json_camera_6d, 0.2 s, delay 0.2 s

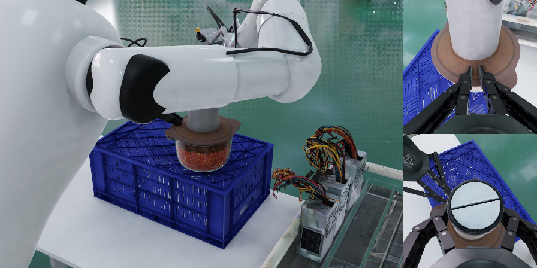R 2 -115 1357, -35 33 88, 87 -24 44, 75. L -67 -37 1407, 81 57 15, -18 48 -86, 13. Camera 978, 0 -87 -49
{"right": {"position": [0.002, -0.115, 1.357], "rotation": [-0.353, -0.913, 0.206, 0.868, -0.238, 0.436], "gripper": 0.075}, "left": {"position": [-0.067, -0.037, 1.407], "rotation": [0.559, -0.666, -0.495, -0.181, 0.484, -0.856], "gripper": 0.013}}

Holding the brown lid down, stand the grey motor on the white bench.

{"right": {"position": [0.001, -0.123, 1.351], "rotation": [-0.354, -0.912, 0.207, 0.867, -0.238, 0.437], "gripper": 0.058}, "left": {"position": [-0.070, -0.030, 1.409], "rotation": [0.565, -0.664, -0.489, -0.180, 0.480, -0.859], "gripper": 0.012}}
